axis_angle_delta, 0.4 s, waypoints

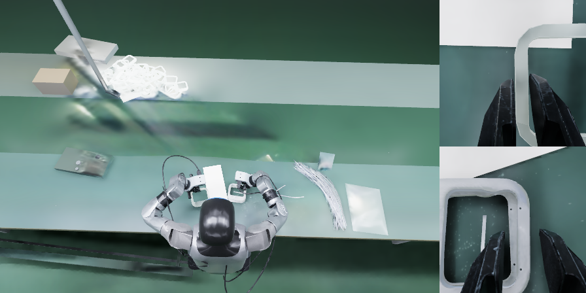R 314 -97 22, 7 59 -81, 99 -13 0, 26. L 268 109 64, 11 -48 -87, -97 -25 1, 9. Camera -150 6 1191, 51 0 -86, 3 -100 1

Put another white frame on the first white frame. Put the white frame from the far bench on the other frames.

right position: -0.2 -0.9 1.9; rotation: -0.95 0.13 0.29 2.6; gripper: 2.6
left position: 0.0 0.0 0.0; rotation: 0.41 0.40 0.82 0.1; gripper: 0.0
